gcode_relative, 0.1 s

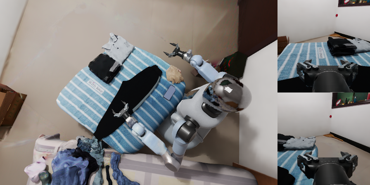R 507 -318 161, 96 12 -25, 12 -99 0, 103. L 476 370 160, 92 -8 -39, -8 -100 1, 103. Camera 238 373 1414, 13 -16 -98, -74 -67 1

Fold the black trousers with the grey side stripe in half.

T2 G91 G1 X-4.9 Y16.0 Z0.0 A-0.1 B0.7 C0.6 S103.4
